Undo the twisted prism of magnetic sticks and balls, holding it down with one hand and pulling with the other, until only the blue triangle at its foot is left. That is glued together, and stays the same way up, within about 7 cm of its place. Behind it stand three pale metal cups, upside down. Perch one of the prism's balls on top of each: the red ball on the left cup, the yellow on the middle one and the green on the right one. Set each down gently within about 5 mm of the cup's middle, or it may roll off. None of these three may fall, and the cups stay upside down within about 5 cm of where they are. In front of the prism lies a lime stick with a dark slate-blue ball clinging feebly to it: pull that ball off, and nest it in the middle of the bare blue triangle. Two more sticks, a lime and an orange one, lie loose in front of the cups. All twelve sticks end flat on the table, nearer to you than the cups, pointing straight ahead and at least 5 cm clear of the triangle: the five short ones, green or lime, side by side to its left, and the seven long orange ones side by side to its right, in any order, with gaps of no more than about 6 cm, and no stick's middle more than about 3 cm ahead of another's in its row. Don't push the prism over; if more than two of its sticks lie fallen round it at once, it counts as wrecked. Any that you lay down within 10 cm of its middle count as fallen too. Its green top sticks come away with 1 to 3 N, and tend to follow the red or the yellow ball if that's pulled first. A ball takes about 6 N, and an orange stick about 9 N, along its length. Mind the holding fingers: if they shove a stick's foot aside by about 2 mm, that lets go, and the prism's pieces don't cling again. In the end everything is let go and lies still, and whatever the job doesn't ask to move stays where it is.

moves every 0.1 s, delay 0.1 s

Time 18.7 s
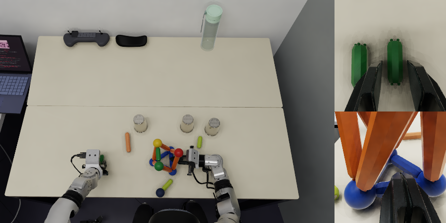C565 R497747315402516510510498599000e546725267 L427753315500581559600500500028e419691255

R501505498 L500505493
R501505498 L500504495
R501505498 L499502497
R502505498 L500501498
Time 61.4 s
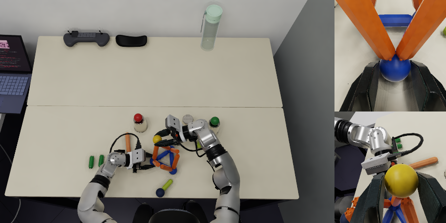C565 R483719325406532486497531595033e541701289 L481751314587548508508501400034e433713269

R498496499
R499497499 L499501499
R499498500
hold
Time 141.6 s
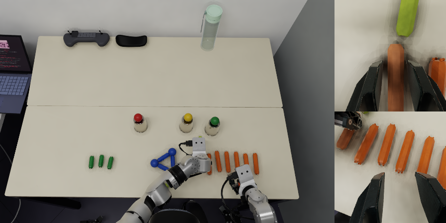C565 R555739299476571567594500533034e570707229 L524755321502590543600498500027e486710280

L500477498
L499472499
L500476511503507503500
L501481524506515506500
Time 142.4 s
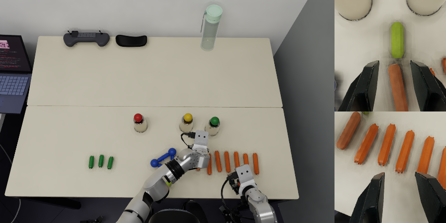C565 R555739299476571567594500533034e570707229 L525746328511584554598501479036e484706283

L507495512517510496500
L505493507510505498500
L501494504504501499500
L499496503
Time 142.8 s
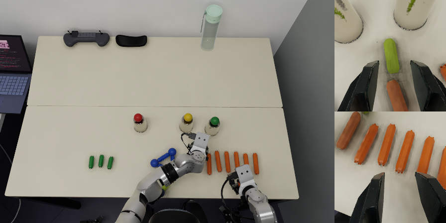C565 R555739299476571567594500533034e570707229 L527746331522573565594500467036e479711283

L499496503
L498497503
L499497503
L499497502
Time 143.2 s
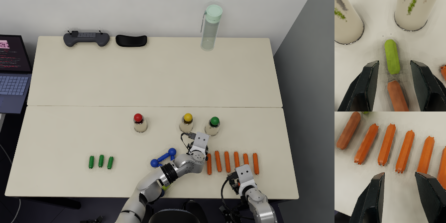C565 R555739299476571567594500533034e570707229 L527746331522572565594500467036e479711283

L499497502
L500498501
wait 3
L502511506
L503522511
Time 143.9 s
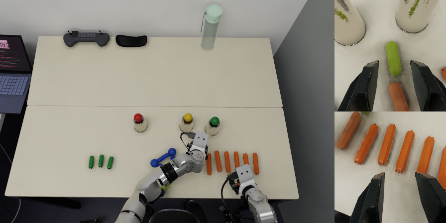C565 R555739299476571567594500533034e570707229 L527746332522572566595500468036e479710283

L501527512
L498525511
L496516508
L495511505
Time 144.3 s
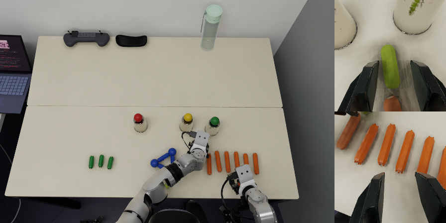C565 R555739299476571567594500533034e570707229 L529752335524572565595499468036e484708282

L496506502500500502496
L497503501
L499502500
L498502500
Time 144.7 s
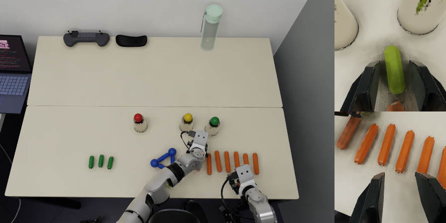C565 R555739299476571567594500533034e570707229 L528754336522572566595499469033e486707281

L498502500
hold
L499501500500500501467
L499501500500500500467
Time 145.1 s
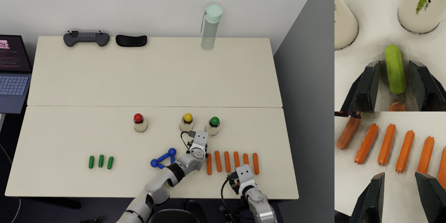C565 R555739299476571567594500533034e570707229 L528754336522572566595500468026e486707281

L499500500500500500481
L501500499500501500484
L501501499500500500484
L500502499499500500484
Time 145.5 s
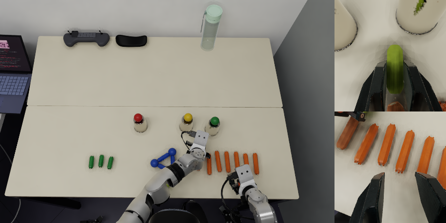C565 R555739299476571567594500533034e570707229 L528754336523572566595500467017e486707281

L498498500
L499493500
L502483499
L502476498
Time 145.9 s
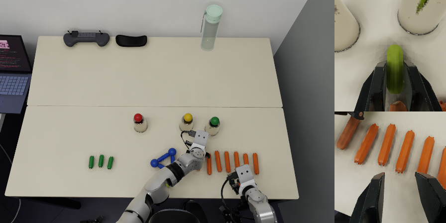C565 R555739299476571567594500533034e570707229 L527753336522572566595501467017e485707282

L504480498
L505487499
L503495499
L503497499
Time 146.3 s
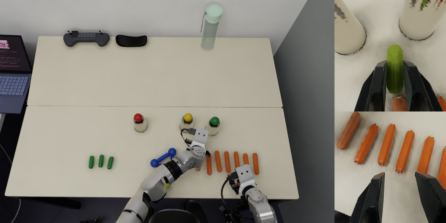C565 R555739299476571567594500533034e570707229 L527748336521572566595502468017e483707283

L503497499
L502498500
L502498500
hold
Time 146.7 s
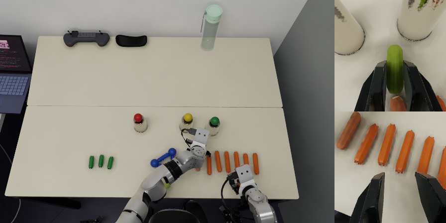C565 R555739299476571567594500533034e570706229 L528748336522572566595501468017e483707283

hold
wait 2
R487499499500486497500 L487492495501498500490
R475497498499473495500 L474484490501497500490
R464497497499464494500 L458481481501496498490
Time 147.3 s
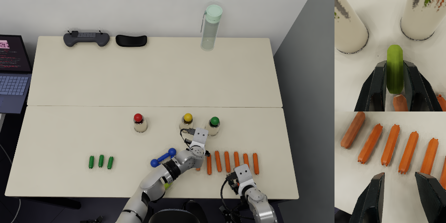C565 R553739299471571564591499542034e571705230 L524747336520572566595501470017e480708283

R459498496499463495500 L451481475501496498490
R457500495499463495500 L445486473501498497490
R456502494499463495500 L443487474501499497490
R456504492498463495500 L442492474501501497490
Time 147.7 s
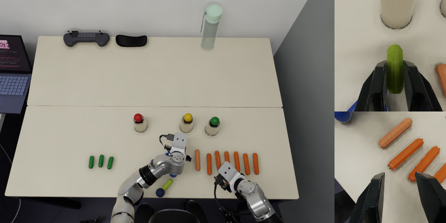C565 R539737299452574546564494577034e575698239 L504743329516573567597501476017e460717280

R457506490497463494500 L440494476501501497490
R459508489497463493500 L439498478501501497490
R461510488496464493500 L440499479501501497490e452497457
R461512488496464493500 L439502482502500497490e457493454
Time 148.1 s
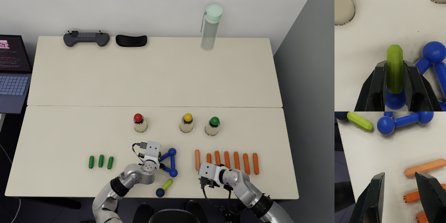C565 R523736298440577521522490597034e574697254 L481744321516573566597500477017e440719270

R463512489496464492500 L436503485503498499490
R465512490497464491500 L434506489503490501490
R466511492498464491500 L437508492503484501490
R469512493499463492500 L450511496503482501490
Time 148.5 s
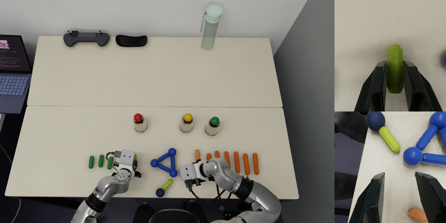C565 R508738295443582492477493597034e566701270 L458748315513574566598499482017e427716254

R471512494499463492500 L458513498503483503490
R477515495500464492500 L475513500502489502490
R481516496501464493500 L485513500501494502490
R491511499501477495500 L492510500500497502490
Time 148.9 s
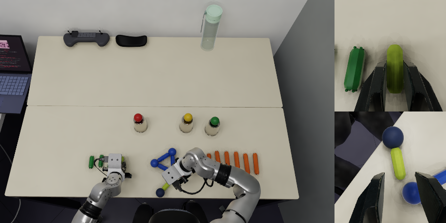C565 R497742293458585467437499577034e555702282 L448752315502572569600499498017e426716248

R497505502501489497500e490490509 L494509497
R501500503502498499500e499488505 L495506496499499501514
R499498501 L495503497500499501511
R498497500 L495503497499499501509
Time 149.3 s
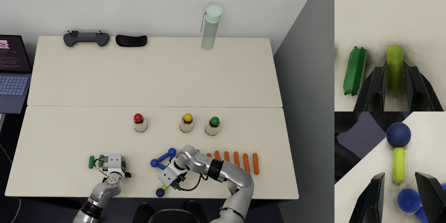C565 R496745293467587463426501568034e550701285 L447754315501572569600500499018e427717248

R496496501 L495503497
R497496502 L495504496
R498497501 L496503497
L497502498
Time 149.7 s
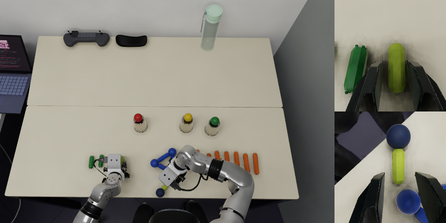C565 R496745293466586463426500567034e550700285 L447754315500572569600500500027e427717247

L498502498
L498502498
L498501498
L499501498
L499501498
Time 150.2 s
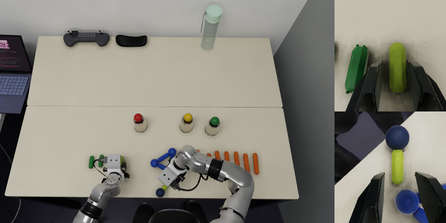C565 R495744293466586463426500567034e550700286 L446754315500572569600500500027e426717247

L500501499
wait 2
L501494498
L501487497
L502478496
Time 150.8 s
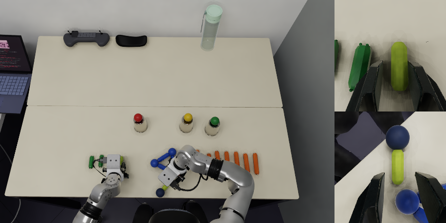C565 R496744293466586463426500567034e550700286 L445754314499573568600502500027e426716247

L504470500503501498500
L513470492506511496500
L521473483509521494500
L532477475512528493512
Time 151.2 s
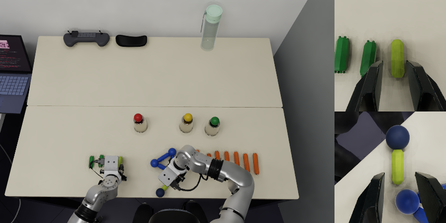C565 R496744293466586463426500567034e550700286 L446748309503574567600501494027e424712244

L539476476516531492512
L545479473517532492515
L546482472517532492510
L548486471517532492508
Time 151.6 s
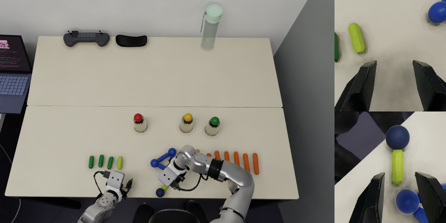C565 R496744293466586463426500567034e550700286 L457745296533566567592494461044e422706230

L548489469516533492500
L549495468515533492500
L549499469514533492500
L541504478511529493500
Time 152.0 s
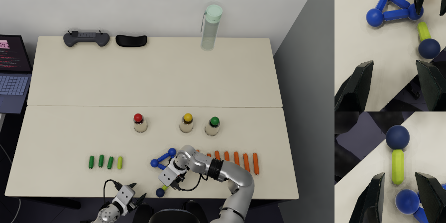C565 R496744293466586463426500567034e550700286 L469743287559553561574495433049e424704223

L535507484509525494500
L522504491505516495500
L512502492502508496500
L506498495500503497500
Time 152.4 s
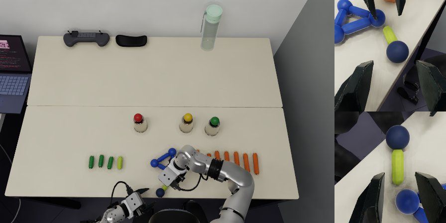C565 R496744293466586463426500567034e550700286 L480746281577543546552500414049e425709224

L506496498501502498500
L506496498
L506496498
L505496499
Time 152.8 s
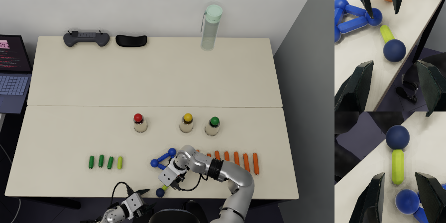C565 R496744293466586463426500567034e550700286 L481746280578543545551499414049e425709224

L503497499
L502498500
hold
hold
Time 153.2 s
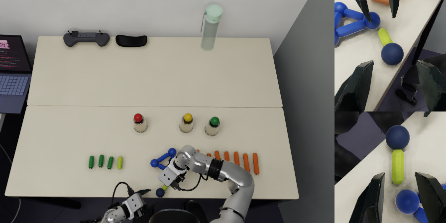C565 R496744293466586463426500567034e550700286 L481745280579542545550499413049e425709225

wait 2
R497513497 L508506507
R495525494499501499500 L516513513501500500500
R495529494 L517518513
R497526496 L513522507
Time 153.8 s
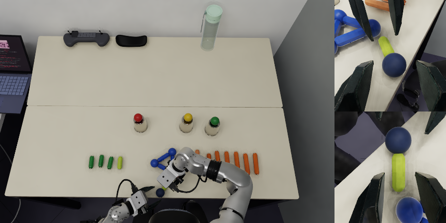C565 R494748291466586462427501568034e549702285 L486746283580539545549500413049e427713227

R498516498 L507516502
R499510498 L503510500
R500505499501500500495 L500506499499499501496
R500504499500499500495 L499503501
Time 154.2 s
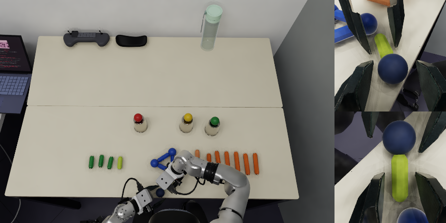C565 R493753291466586462427501568034e548705285 L489750284580541544549499413048e429718229

R500503499 L499502501
R500502498
R500502498 L499501500
R500502498 L499501500
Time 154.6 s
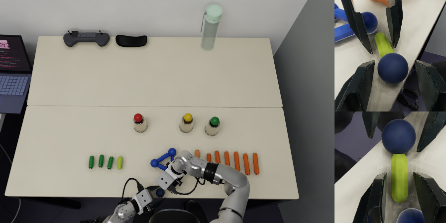C565 R493754291466586463427501568030e548705285 L489751284580541545549499413046e429718229

R500502498500500500471 L499501500500500500460
R500501499500500500471 L499501500500500500460
R500500500500500500484 L500501500500500500467
R500500500500500500484 L500501500500500501468
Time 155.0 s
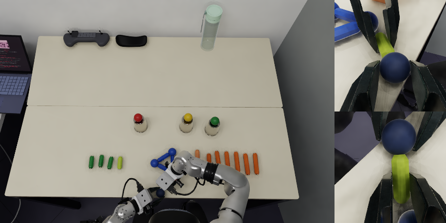C565 R493754291466586463427501568017e548705285 L489751285580541545549500413033e429718229

R500500500500500500484 L500501500500500501468
L498500498
L496500496
L493498492
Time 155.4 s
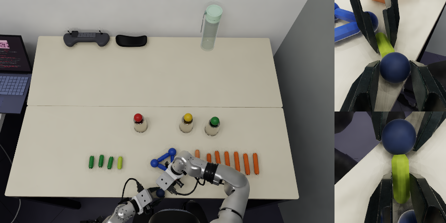C565 R493754291466586462427501568017e548705285 L488751284579541545549500413033e429717229

L491497490
L490492489
L491488490
L494479494
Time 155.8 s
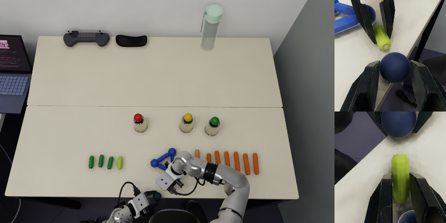C565 R493754290466586462427501568017e548705285 L486751281579542545549500413033e428714227

L497472498
L499478500
L500487501
L500494502
